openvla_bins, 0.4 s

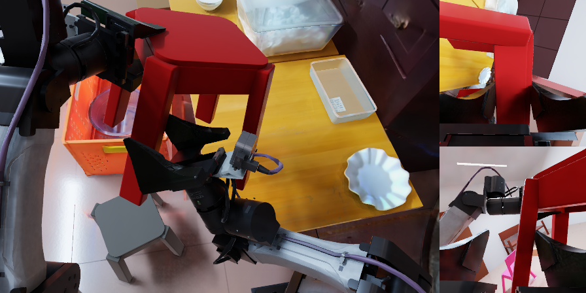R -104 -25 479, -41 -83 -38, 31 -52 80, 87. L -111 -166 527, 45 -49 75, 25 -74 -63, 58. Camera 854, 5 -48 -88

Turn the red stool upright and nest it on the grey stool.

160 140 124 138 130 133 254 124 121 132 136 131 134 50
